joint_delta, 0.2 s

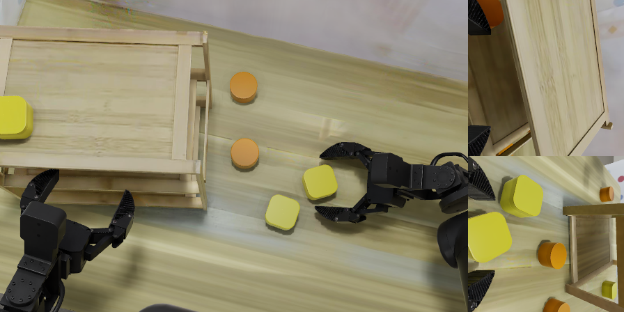R joints -21 -24 32 -40 6 -33 64, 350 -130 28, -3 79 -62, 100 4 0, 87. L joints 57 12 5 -144 7 26 -1, 274 234 211, 81 -11 -57, -15 -99 -2, 105. Camera 158 -1 1207, 18 3 -98, 15 -99 0

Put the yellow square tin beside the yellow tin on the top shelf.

R483515506545508477491501
